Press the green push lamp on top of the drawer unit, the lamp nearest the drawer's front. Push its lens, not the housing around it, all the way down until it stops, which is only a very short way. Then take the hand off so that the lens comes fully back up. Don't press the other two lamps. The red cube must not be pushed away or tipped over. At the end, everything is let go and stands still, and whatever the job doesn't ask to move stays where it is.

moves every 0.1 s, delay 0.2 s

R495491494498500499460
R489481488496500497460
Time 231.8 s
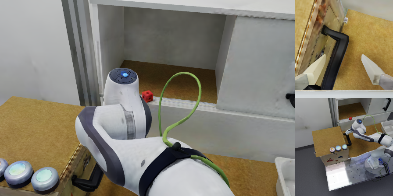C534 R472654408482594530598514514080e529589278

R480468477492500495460
R472456470490501494460
R467452465489501492468
R464452463488501491486
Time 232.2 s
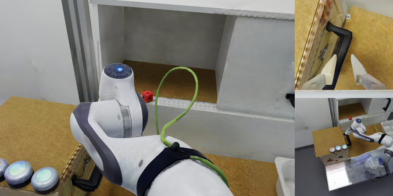C534 R469650403484595525598513514023e529589278

R465460466488501492500
R467467470489501492500
R473474476490501493500
R473478477490501493500
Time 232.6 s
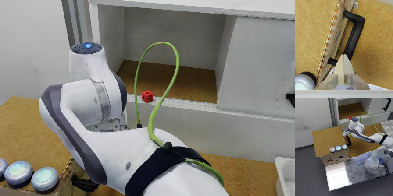C534 R458637390490598515599508514000e527589280

R472480476490501493500
R473481476491501493500
R471483474493501495500
R470485472495501496500
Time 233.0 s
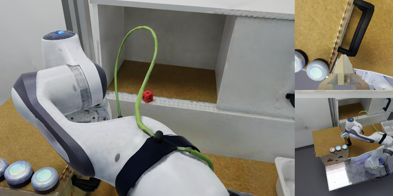C534 R450631381496600505599504513000e525588285

R471487473497501497500
R471493470498502497500
R470498469498502498500
R476500474
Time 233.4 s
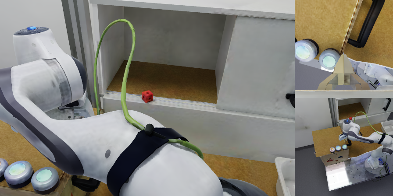C534 R441629373498600501599502514000e524587289

R480508479
R484514483
R488518489
R491521493
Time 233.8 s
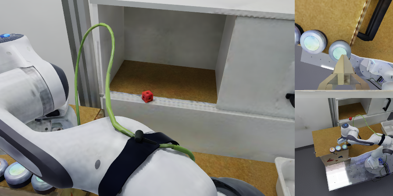C534 R433630364500600501599500513000e523587289

R495520496
R497518498
R497514498
R498512498
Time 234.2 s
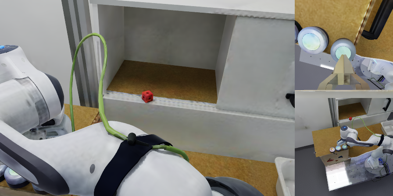C534 R432636363501600500599499513000e523587289

R498510497
R498509497
R498509497
R498508497
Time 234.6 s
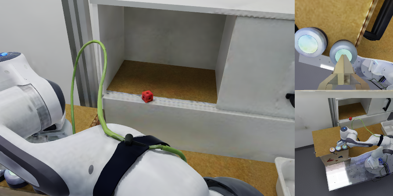C534 R431639363501600499599499513000e523587289

R499509497
R499511497
R499514497
R499517497
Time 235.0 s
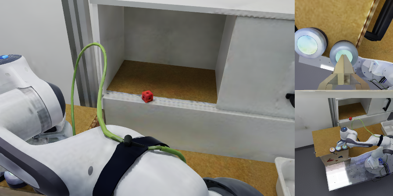C534 R431640363501600500599499513000e523587288

R499519497
R499519497
R499519497
R499519497
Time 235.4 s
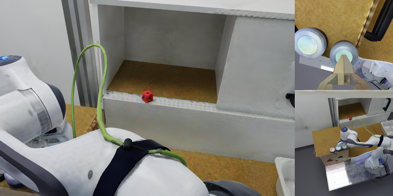C534 R431640363500600501599500513000e523587287

R499519497
R499519497
R499519497
R499519497
R499519497
R499499497
R499479497
R499464497
R499450497
R500452500
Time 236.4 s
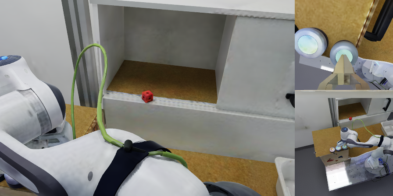C534 R431639362500600501599500513000e523587287

R501460502
R502473504
R502482505
R503489505
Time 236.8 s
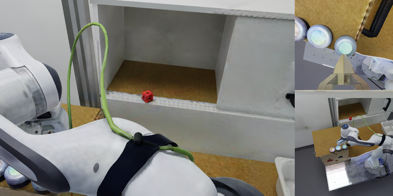C534 R430627361498600501599501513000e523587289

R503492505
R504494504
R504494504
R504495503
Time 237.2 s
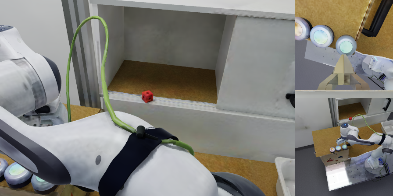C534 R430625361498600499599502513000e523587291

R504495503
R504495503
R504495503
R504495503
R503495503
R502497502
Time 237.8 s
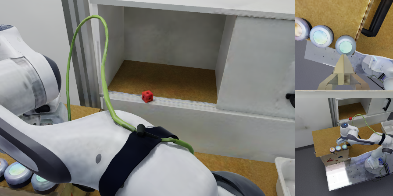C534 R430624361499600499599501513000e522587291

hold
hold
hold
R500500500501500499540
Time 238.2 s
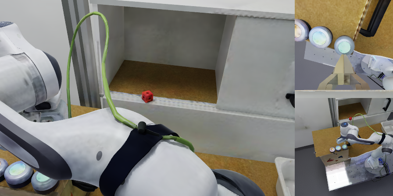C534 R431623362500600499599501512000e522587292

R500500500501500500540
R500500500500500500540
R500500500500500500540
R500500500500500500534
R500500500500500500518
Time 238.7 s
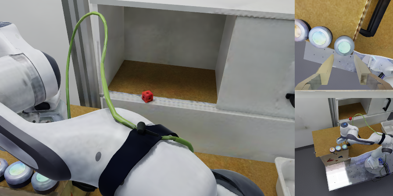C534 R431623362500600500599500512053e522587292

R500500500500500500505
hold
hold
hold
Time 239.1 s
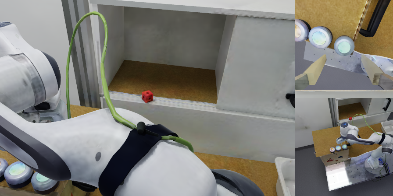C534 R431623362500600500599500512079e522587292

hold
hold
hold
hold
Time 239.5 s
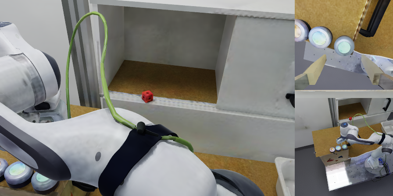C534 R431623362500600500599500512079e522587292

hold
hold
hold
hold
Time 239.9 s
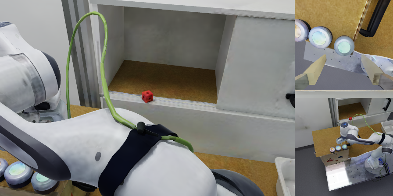C534 R431623362500600500599500512079e522587292

hold
hold
hold
hold
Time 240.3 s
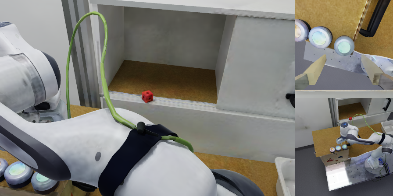C534 R431623362500600500599500512079e522587292

done
